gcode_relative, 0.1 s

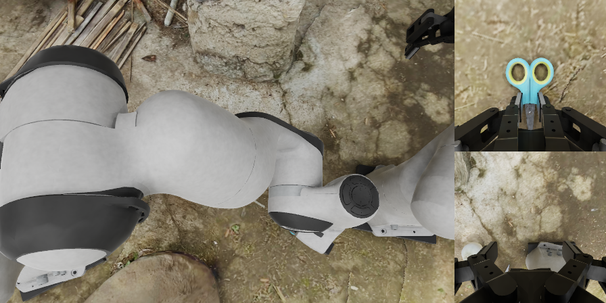R 215 -418 335, 0 0 -100, -33 -94 0, 85. L -23 -209 21, 0 0 -100, 66 75 0, 19. Camera -81 11 853, 30 -4 -95, -13 -99 0

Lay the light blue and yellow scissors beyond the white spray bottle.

T2 G91 G1 X0.1 Y0.6 Z5.0 A-0.1 B0.0 C-0.2 S0.0
